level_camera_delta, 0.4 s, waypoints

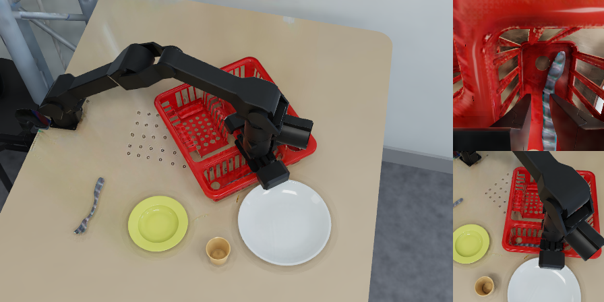R 59 1105 609, -3 100 0, 47 1 -89, 16. Camera 1133, 0 86 50, 100 0 0

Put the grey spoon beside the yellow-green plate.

R506511493489500494501
